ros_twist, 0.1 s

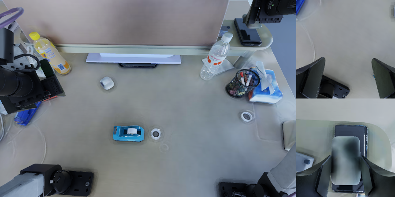R 604 -360 204, 83 3 -56, 4 -100 1, 52. L 233 344 185, 44 26 -86, 50 -87 -1, 87. Camera 55 5 554, 46 6 -89, 6 -100 -3

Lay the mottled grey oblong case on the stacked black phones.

right_twist: {linear: {x: 0.000, y: 0.001, z: -0.035}, angular: {x: -0.01, y: 0.03, z: -0.02}}
right_gripper: {position: 0.040}
left_twist: {linear: {x: 0.000, y: 0.000, z: 0.000}, angular: {x: 0.00, y: 0.00, z: 0.00}}
left_gripper: {position: 0.087}
